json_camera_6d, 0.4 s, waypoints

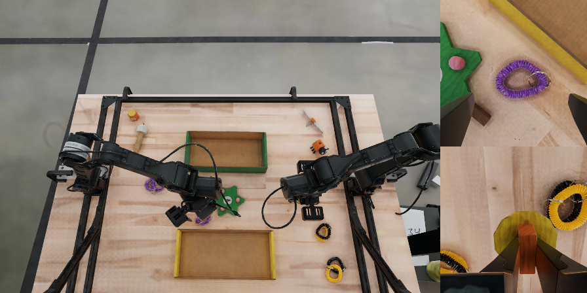R 277 163 982, 0 41 91, 1 -91 40, 12. L -67 215 993, 20 60 77, -77 59 -26, 79. Camera 1047, -1 -41 -91
{"right": {"position": [0.277, 0.163, 0.982], "rotation": [-1.000, -0.008, 0.008, 0.011, -0.914, 0.405], "gripper": 0.012}, "left": {"position": [-0.067, 0.215, 0.993], "rotation": [0.611, 0.540, -0.579, -0.765, 0.590, -0.257], "gripper": 0.079}}

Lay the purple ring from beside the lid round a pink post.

{"right": {"position": [0.277, 0.163, 0.982], "rotation": [-1.000, -0.008, 0.008, 0.011, -0.914, 0.405], "gripper": 0.000}, "left": {"position": [-0.061, 0.240, 1.022], "rotation": [0.600, 0.571, -0.560, -0.781, 0.570, -0.256], "gripper": 0.080}}
